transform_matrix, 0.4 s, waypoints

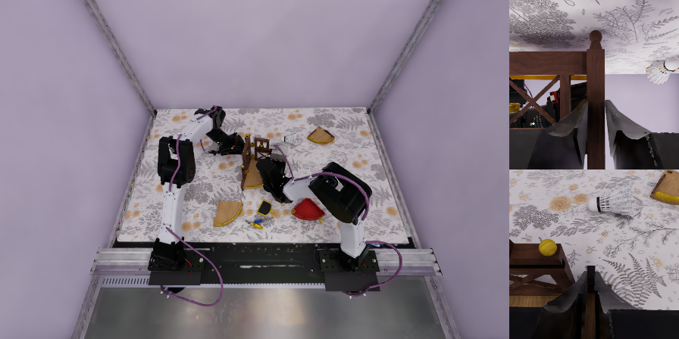R 401 -72 67, 95 -21 -22, -22 -98 0, 8. L 430 65 80, -14 -63 -77, 98 -20 -1, 18. Camera -121 10 858, 51 2 -86, 1 -100 -2
right matrix: 0.218 -0.220 0.951 0.401 -0.049 -0.975 -0.215 -0.072 0.975 0.001 -0.224 0.067; gripper: 0.008
left matrix: 0.152 0.979 -0.137 0.430 0.752 -0.205 -0.626 0.065 -0.641 -0.008 -0.767 0.080; gripper: 0.018

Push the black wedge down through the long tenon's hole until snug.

right matrix: 0.230 -0.218 0.949 0.401 -0.047 -0.976 -0.213 -0.073 0.972 0.005 -0.235 0.068; gripper: 0.019
left matrix: 0.139 0.981 -0.138 0.430 0.756 -0.195 -0.625 0.064 -0.640 -0.017 -0.768 0.080; gripper: 0.000
